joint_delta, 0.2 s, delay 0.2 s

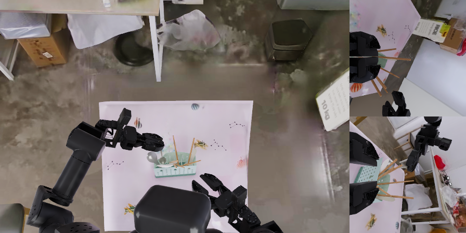R joints 51 -26 0 -145 -24 17 17, 282 -85 238, 71 64 -29, 58 -76 -27, 32. L joints -27 38 -25 -101 30 48 -65, 430 65 242, -1 -90 -44, -91 -17 38, 2. Camera 0 -6 1359, 44 1 -90, 0 -100 -1

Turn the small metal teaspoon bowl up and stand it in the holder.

R490527465487391551509499 L471507543436549601514498
